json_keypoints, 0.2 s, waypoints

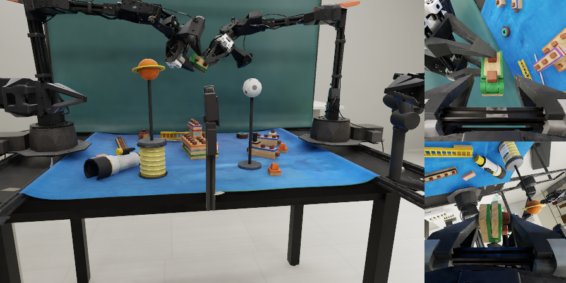R 47 -18 307, -46 62 -64, -89 -31 34, 42. L 38 14 316, 52 -61 -60, -43 42 -80, 56. Camera -979 107 274, 96 -14 -22, -15 -99 0
{"right": {"points": [101.4, -91.5, 383.7, 74.0, -8.2, 296.1, 19.0, -27.1, 317.1]}, "left": {"points": [-25.0, 86.8, 387.4, 21.4, 29.6, 285.3, 54.0, -1.9, 345.8]}}

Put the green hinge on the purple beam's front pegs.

{"right": {"points": [101.4, -91.4, 383.7, 69.2, -9.8, 297.9, 23.8, -25.5, 315.2]}, "left": {"points": [-21.2, 82.3, 383.7, 24.9, 24.2, 281.9, 58.0, -7.0, 343.3]}}
